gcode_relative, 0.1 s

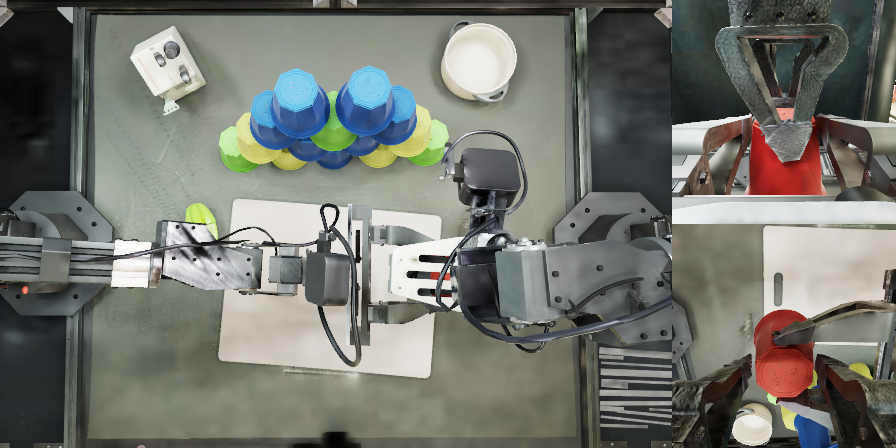R -26 -124 303, 0 0 -100, 5 100 0, 54. L -23 -121 305, -4 -99 11, -100 4 1, 48. Camera 2 1 850, 5 -1 -100, 0 -100 1

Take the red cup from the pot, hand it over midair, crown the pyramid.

T1 G91 G1 X-0.7 Y1.2 Z5.0 A0.2 B0.2 C0.6 S54.4
T2 G91 G1 X-0.3 Y1.0 Z2.1 A0.0 B-0.2 C0.1 S36.3
